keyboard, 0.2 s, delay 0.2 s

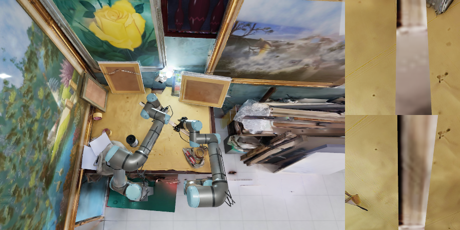R 34 1470 519, -47 82 32, -57 0 -82, 70. L -71 1526 590, 28 94 -20, -57 0 -82, 31. Camera 1759, 0 93 38, 100 0 0

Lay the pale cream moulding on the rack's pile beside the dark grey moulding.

R> a6 f10 w4 L> x31
